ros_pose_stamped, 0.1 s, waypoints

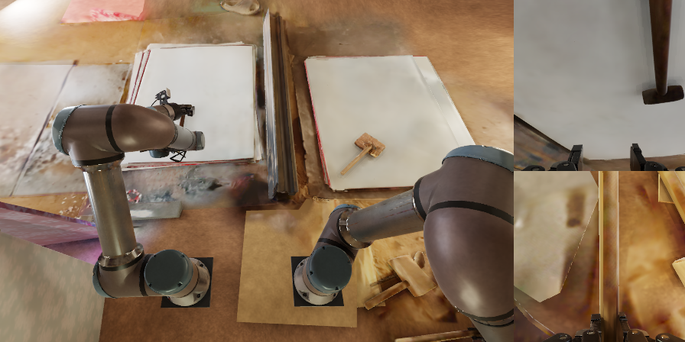R -157 -676 124, 0 16 -99, 99 10 1, 18. L 752 299 159, 75 -25 -61, 31 95 -1, 46. Camera -133 -41 1069, 51 2 -86, -1 -100 -2
right_pose: {position: {x: -0.1570, y: -0.6756, z: 0.1237}, orientation: {x: -0.666, y: -0.741, z: -0.059, w: 0.057}}
right_gripper: {position: 0.0178}
left_pose: {position: {x: 0.7520, y: 0.2986, z: 0.1592}, orientation: {x: 0.139, y: 0.886, z: -0.071, w: 0.437}}
left_gripper: {position: 0.0460}

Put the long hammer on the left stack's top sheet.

right_pose: {position: {x: -0.1574, y: -0.6760, z: 0.1337}, orientation: {x: -0.666, y: -0.741, z: -0.058, w: 0.058}}
right_gripper: {position: 0.0001}
left_pose: {position: {x: 0.7526, y: 0.2989, z: 0.1590}, orientation: {x: 0.139, y: 0.886, z: -0.072, w: 0.437}}
left_gripper: {position: 0.0450}
